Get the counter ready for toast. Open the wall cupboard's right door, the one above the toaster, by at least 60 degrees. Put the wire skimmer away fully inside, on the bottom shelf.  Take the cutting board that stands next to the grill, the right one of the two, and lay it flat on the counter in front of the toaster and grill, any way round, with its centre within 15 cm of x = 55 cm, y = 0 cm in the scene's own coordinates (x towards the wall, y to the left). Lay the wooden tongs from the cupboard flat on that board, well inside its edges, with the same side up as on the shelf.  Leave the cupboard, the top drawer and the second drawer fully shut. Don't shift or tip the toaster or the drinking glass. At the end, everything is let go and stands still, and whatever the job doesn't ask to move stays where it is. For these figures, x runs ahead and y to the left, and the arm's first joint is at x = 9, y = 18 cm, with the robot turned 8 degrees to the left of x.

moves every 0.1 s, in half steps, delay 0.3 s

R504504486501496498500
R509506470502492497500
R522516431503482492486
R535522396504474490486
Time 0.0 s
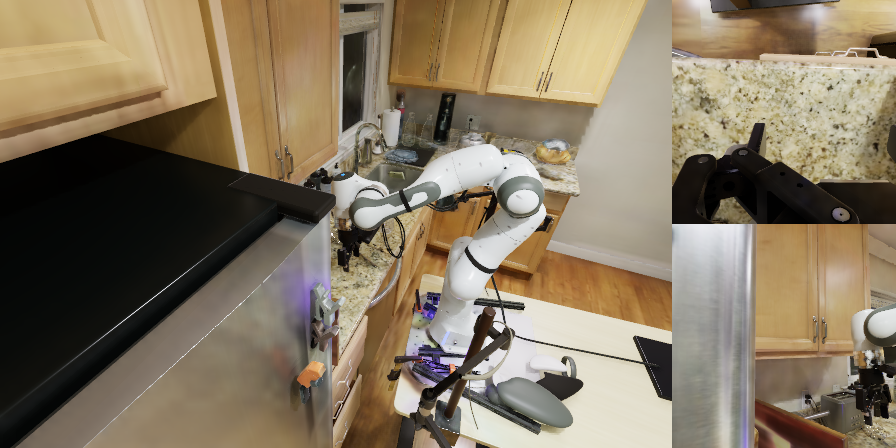C535 R512701474510599494456499410084e617602447

R547528369504466486476
R554528354504464486486
R558526352504464486477
R560526353506464487484
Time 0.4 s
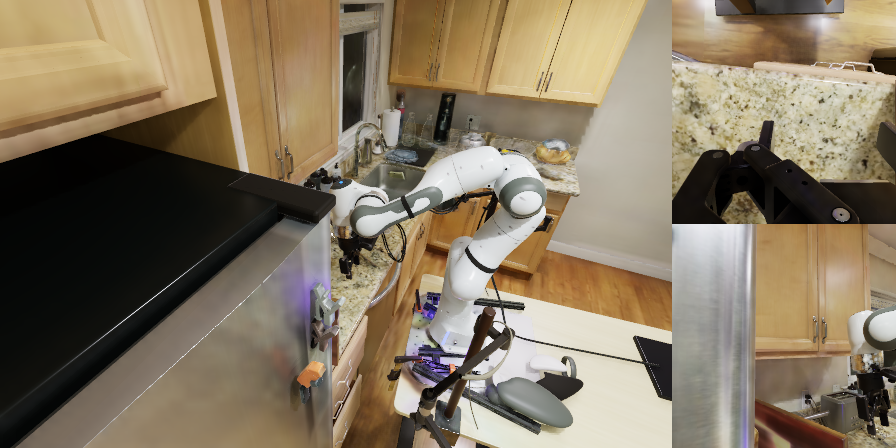C535 R514704465515599496465501406072e618602447

R560526356506466487477
R559526358504466486482
R554528362504466486480
R548532365504468486488
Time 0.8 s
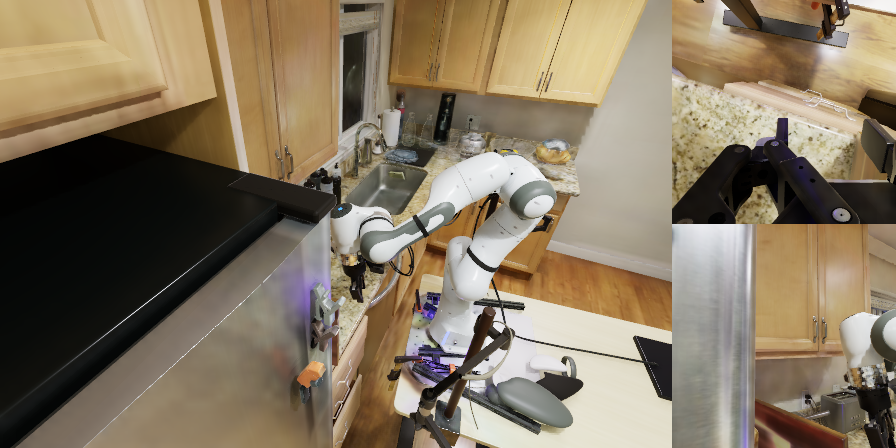C535 R522709440523597503488506401045e619602446

R535542373505472489478
R521546376503476492487
R503554383502480497477
R492560389502482501485
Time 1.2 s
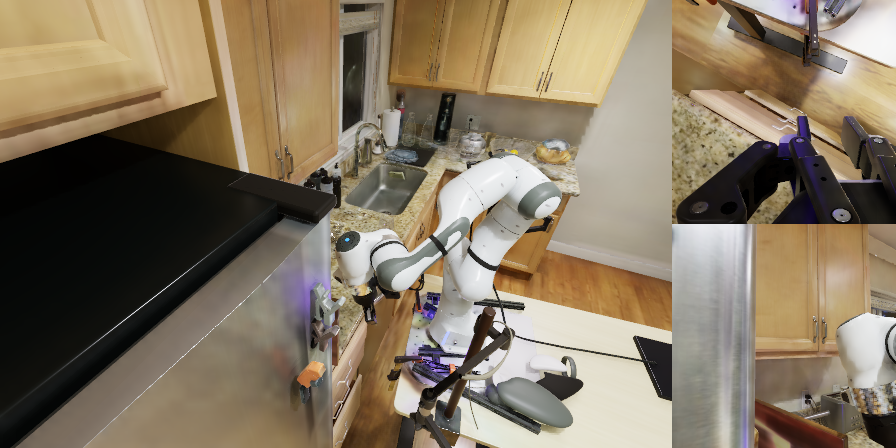C535 R529713423526596510504509401025e618602445

R480568400501486506487
R471574411502490508493
R458580424502494515500
R448586432503498518500
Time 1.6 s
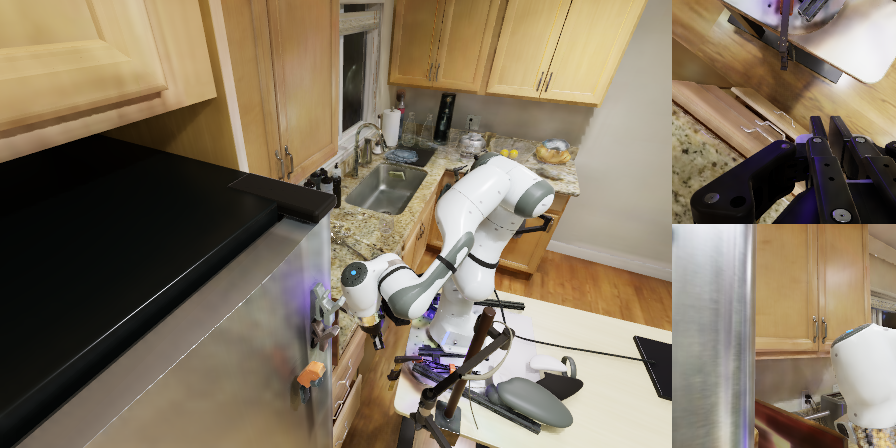C535 R531721406526596515517511402004e610601444

R436594443502502523500
R429600451502506527500
R419608460500510531500
R413612466498512534500
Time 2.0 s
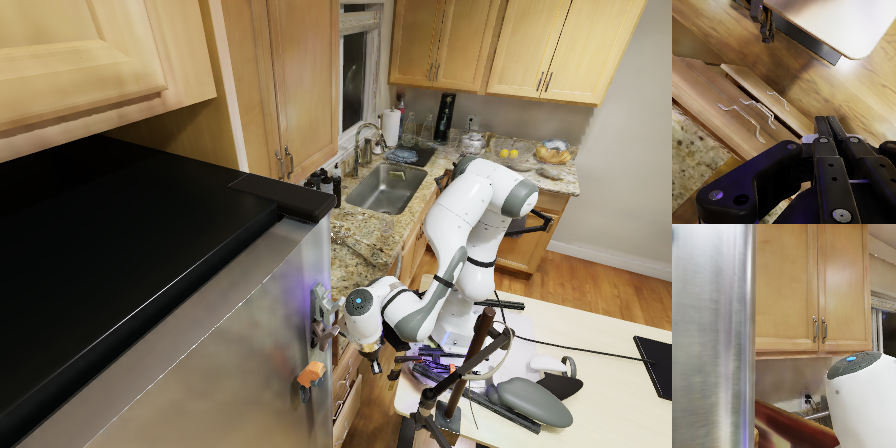C535 R526733396517597517520513403000e597602442

R408616470495514535500
R404620475495516535500
R406622476495516535500
R408624473495516535500
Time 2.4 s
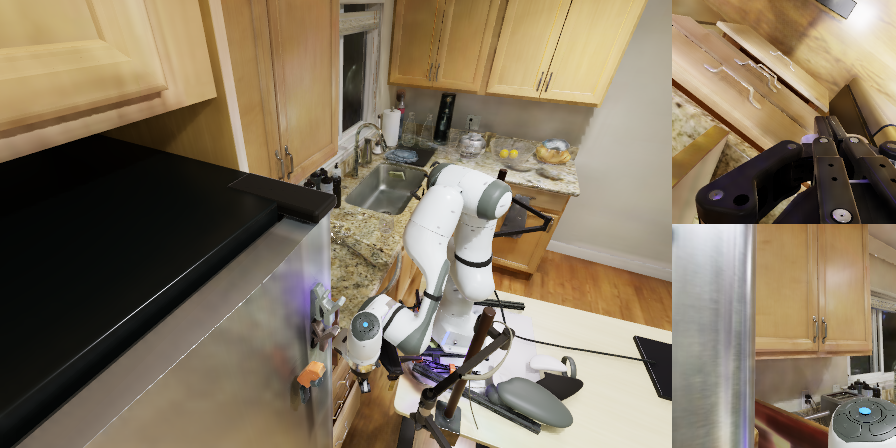C535 R515748392500598518514518403000e581605440

R419624470498514534500
R428624471499512532500
R444624472501508532500
R455624474505506529500
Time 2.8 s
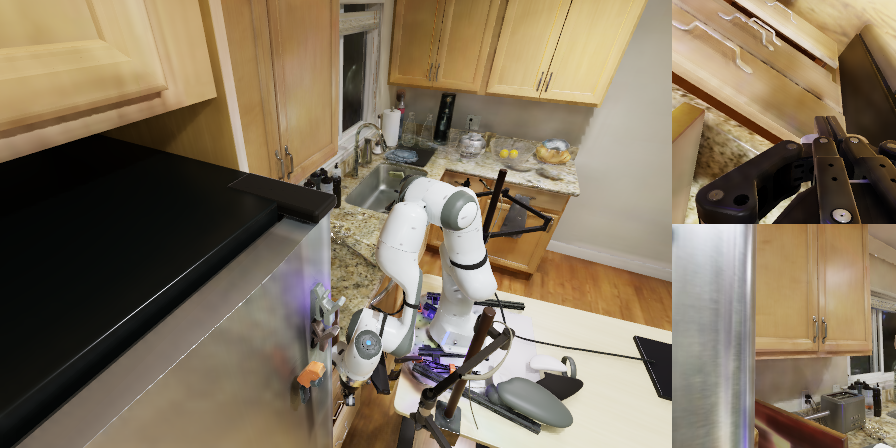C535 R503764391483597517504518402000e563613438

R467624477508504529500
R473622478509502527500
R475616484511502528500
R472610487512500526500
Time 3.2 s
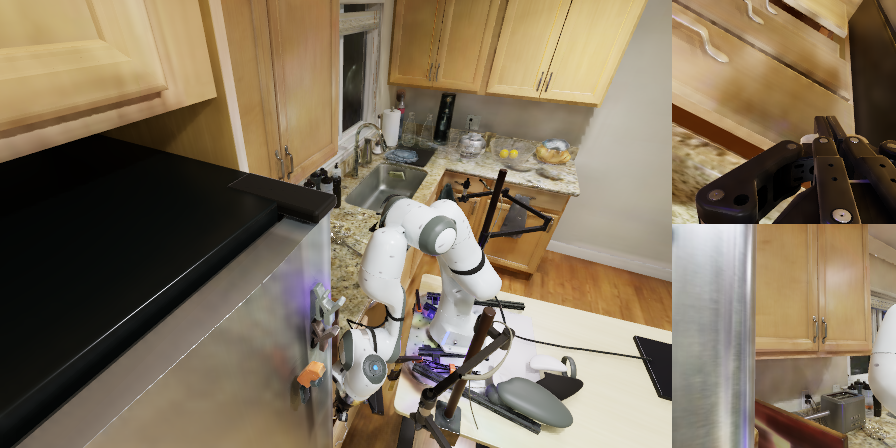C535 R497782389470593519498520402000e551625429

R470600491510500525500
R468592494510500525500
R462572500508500521500
R456556506507500519500
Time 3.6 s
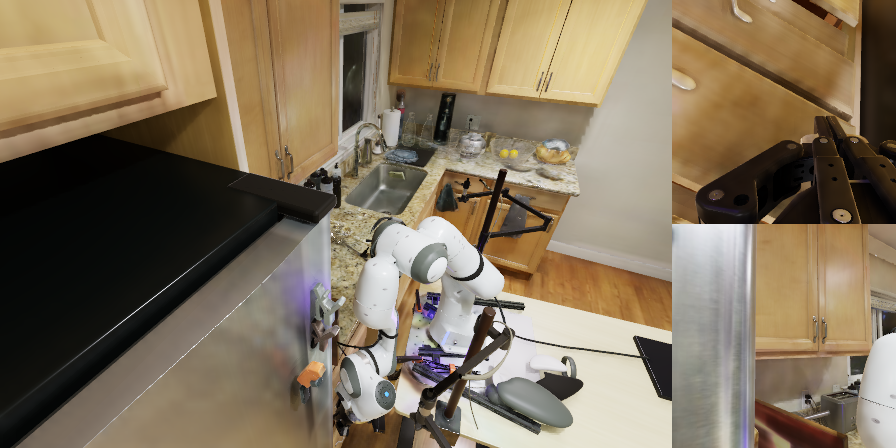C535 R496798388460588524495524403000e545638418

R445532512505498515500
R437514517504498512500
R432504521502498511500
R433498524501500510500
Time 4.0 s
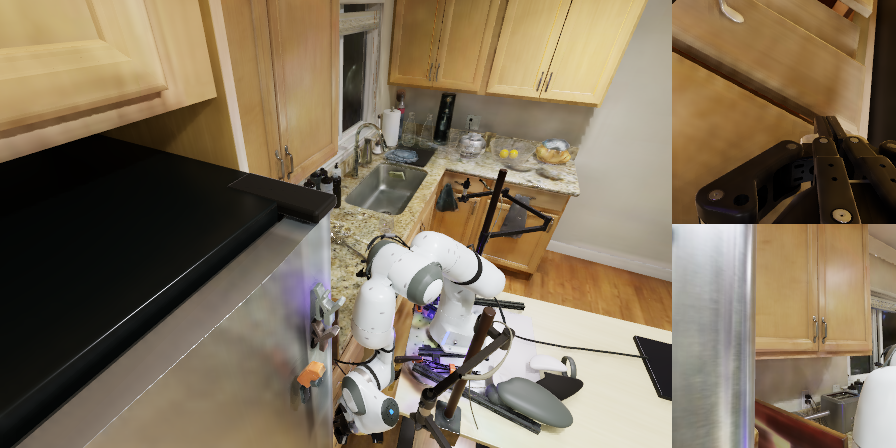C535 R493810389453584528493528404000e542649412

R436498523502498508500
R436500526502498508500
R434500527503498507500
R434498527501500506500
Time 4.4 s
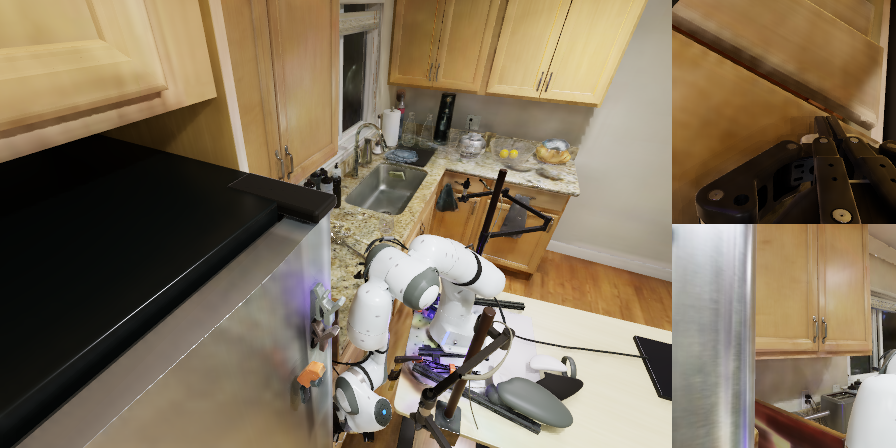C535 R485811392449581529492529405000e540652412

R443498523
R453498518
R465498511
R474498507
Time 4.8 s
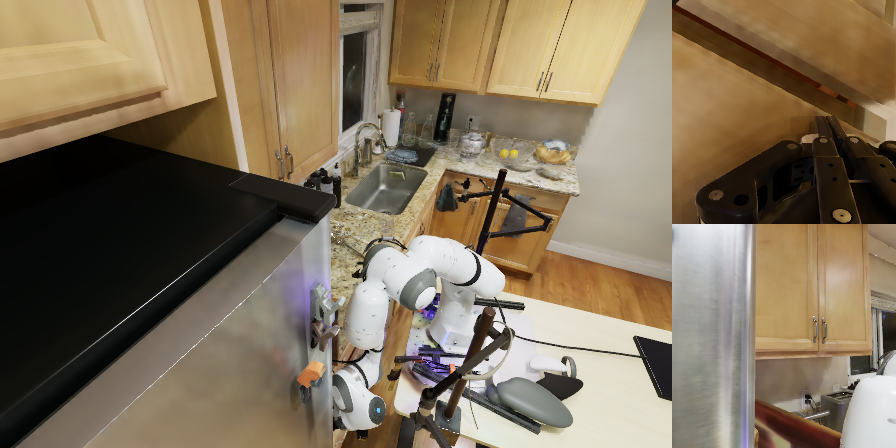C535 R480811394448580530490530405000e539653412

R478498505
R478498505
R478498505
R480498506
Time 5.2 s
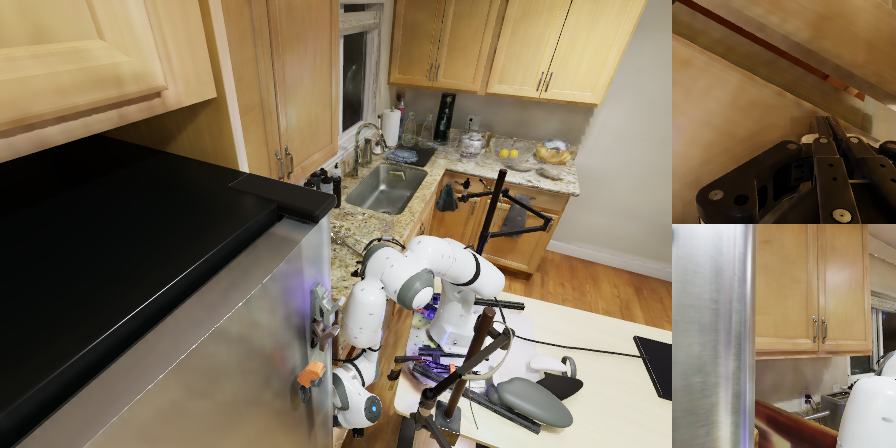C535 R478811396448580530490529405000e538654413

R480498506
R480496509
R480496509
R480496509
R480496509
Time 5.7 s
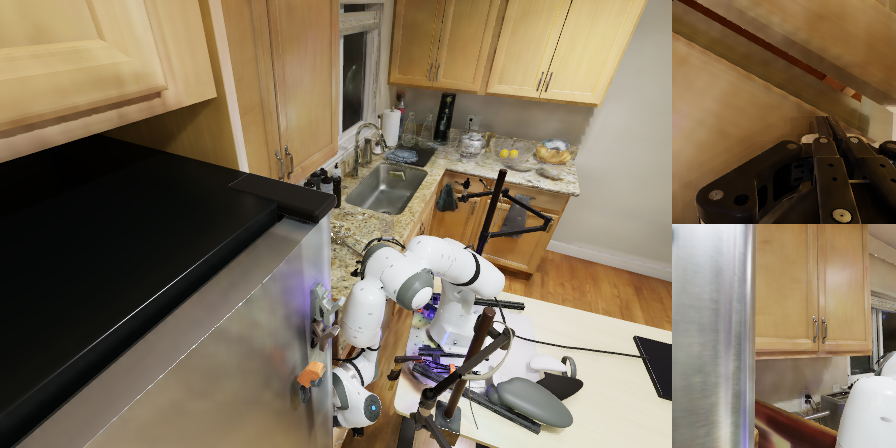C535 R477811395448580529492529405000e538654414

R480496509
R482496510
R490496505
R499496502
R524498489
R548500476
R570504464
R594508453502502501500
R592530459
R579546472
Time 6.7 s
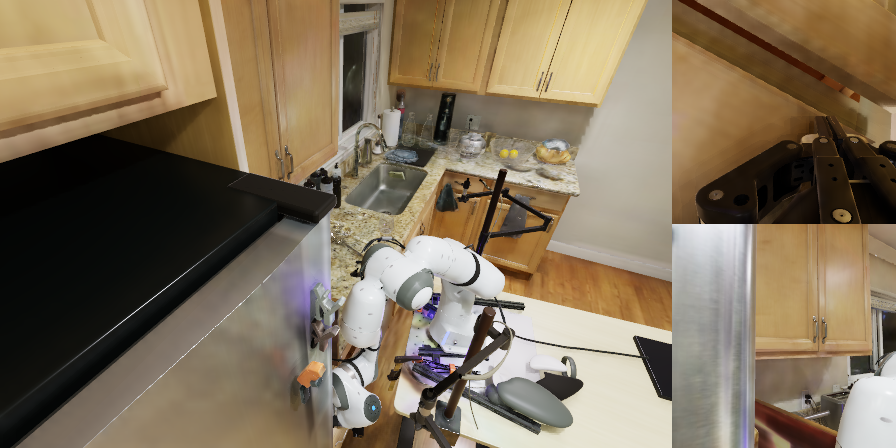C535 R478811394448580529493529405000e538654413

R558568487
R541584495
R524588496
R513586494
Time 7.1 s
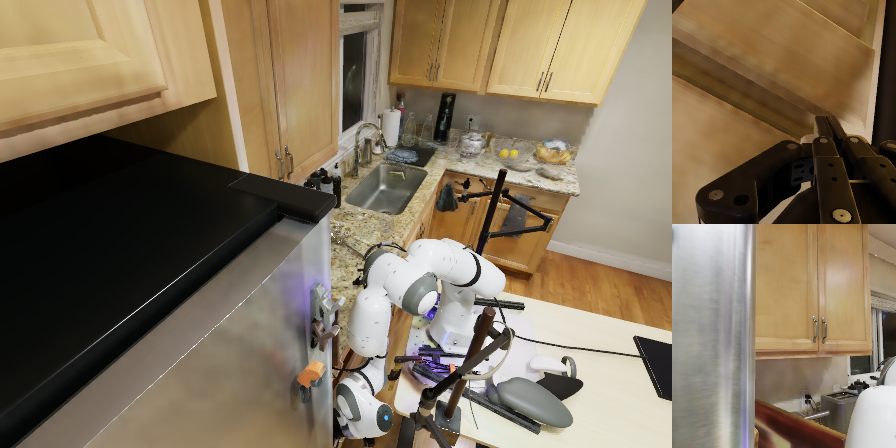C535 R486815389448580528494530405000e539657410

R497562501
R481540507
R470520514497504505500
R466508516
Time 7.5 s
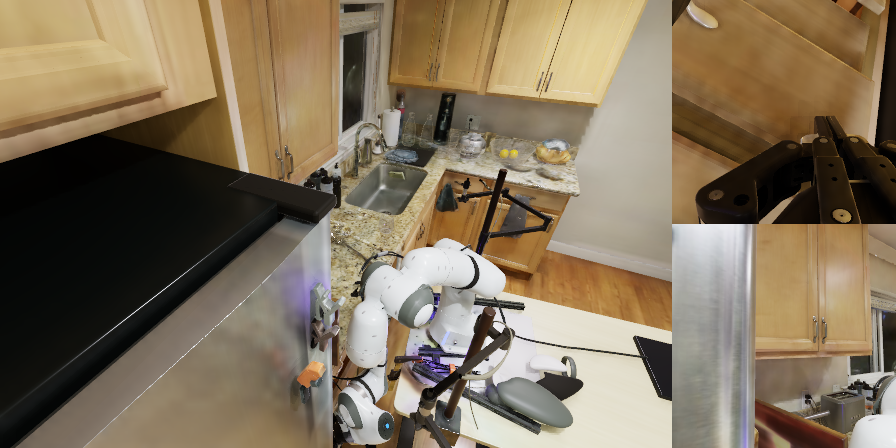C535 R487828390448580530493531405000e538666408

R464504520
R459502524
R462502523
R467502519
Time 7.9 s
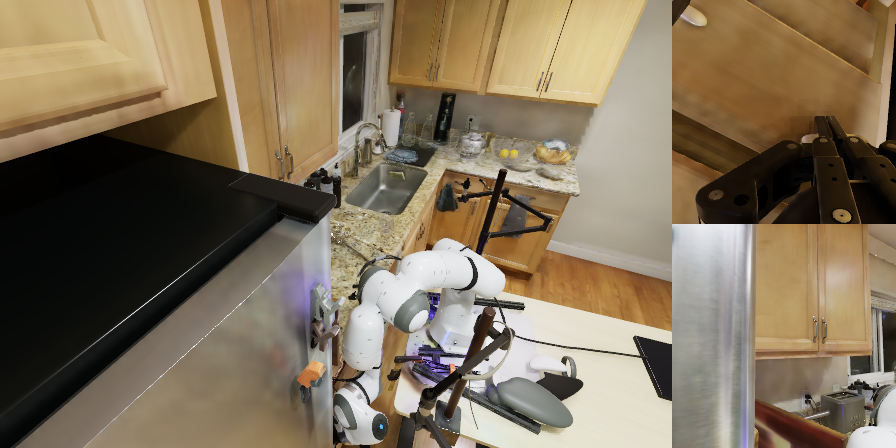C535 R482830392447579530493531405000e536670409

R480502513500500500500
R481500512
R481500512
R481498514
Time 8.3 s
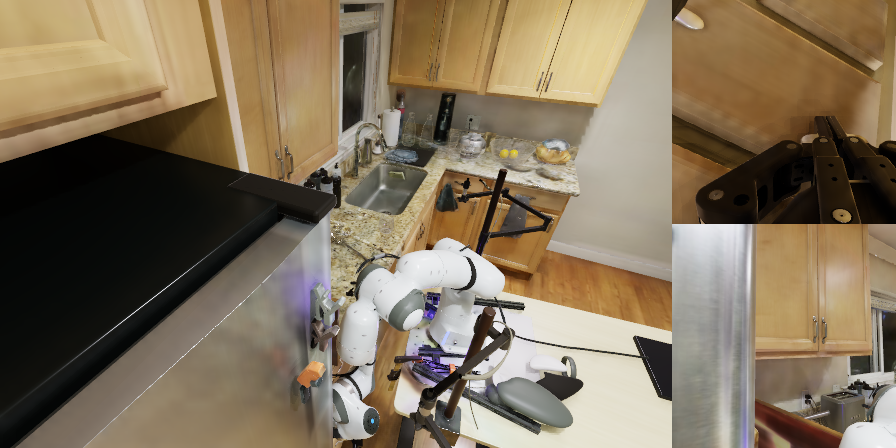C535 R477830395447580529492529405000e534671411

R481498514
R481496514
R481496514
R481496514
